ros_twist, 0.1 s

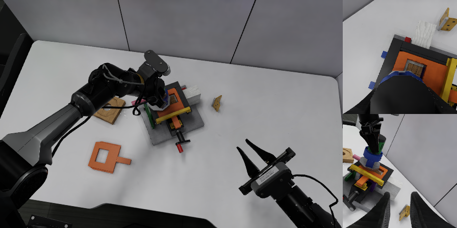R 290 -193 266, 73 65 -20, 67 -62 40, 19. L 451 55 181, 39 -32 -86, -62 -78 0, 44. Camera 101 -46 870, 38 6 -92, 16 -99 0

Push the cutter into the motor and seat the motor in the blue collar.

right_twist: {linear: {x: 0.000, y: 0.000, z: 0.000}, angular: {x: 0.00, y: 0.00, z: 0.00}}
right_gripper: {position: 0.018}
left_twist: {linear: {x: 0.014, y: -0.022, z: -0.001}, angular: {x: -0.10, y: 0.00, z: 0.01}}
left_gripper: {position: 0.000}
